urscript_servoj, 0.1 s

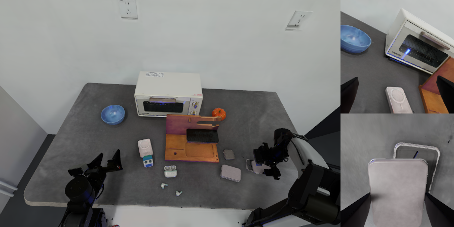R joints -23 90 60 -58 0 -109, 249 -410 56, 1 0 -100, 100 -6 1, 60. L joints -1 2 12 -18 8 -30, 227 276 186, 98 -14 -16, -4 -87 50, 88. Camera -70 46 812, 64 -1 -77, 2 -100 3
servoj([-0.4076, 1.5777, 1.0540, -1.0062, -0.0029, -1.9016]) # right
rq_move(82) # right
servoj([-0.0109, 0.0372, 0.2135, -0.3209, 0.1410, -0.5159]) # left
rq_move(0) # left

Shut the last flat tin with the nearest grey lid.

servoj([-0.3767, 1.6083, 1.0944, -1.0185, 0.0062, -1.8119]) # right
rq_move(202) # right
